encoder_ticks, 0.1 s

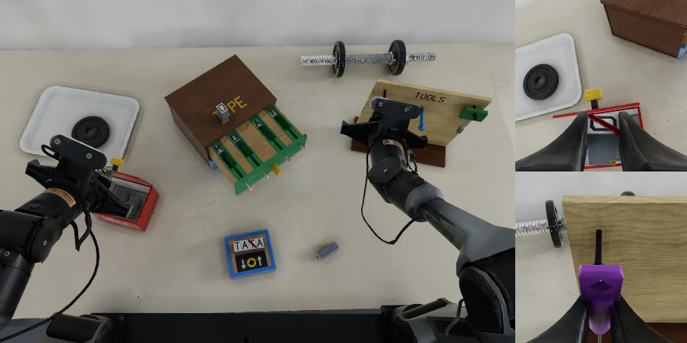R joints 17 89 -39 64 -27 -43, 406 -278 164, 84 -19 -51, -23 -97 -1, 16. L joints -12 52 -43 5 43 14, 259 257 249, 66 -8 -74, -39 -89 -25, 22. Camera -1 -4 865, 38 -2 -92, -3 -100 1
2246,3063,1609,2775,1738,1556,16,1913,2644,1557,2099,2533,2212,22

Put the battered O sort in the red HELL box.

2246,3063,1609,2775,1738,1556,0,2084,2707,1502,1932,2663,2376,12
